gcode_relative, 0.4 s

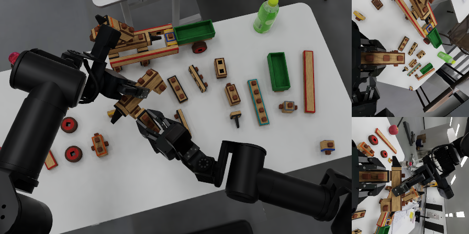R 484 64 212, 81 52 -27, 55 -84 1, 31. L 564 62 224, -7 -67 -74, -72 -48 50, 31. Camera 239 46 1045, 27 -7 -96, -25 -97 0

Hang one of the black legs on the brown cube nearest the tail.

T1 G91 G1 X1.0 Y0.5 Z-0.6 A0.0 B0.0 C0.0 S0.0
T2 G91 G1 X-0.3 Y0.3 Z-0.5 A0.0 B0.0 C0.0 S0.0
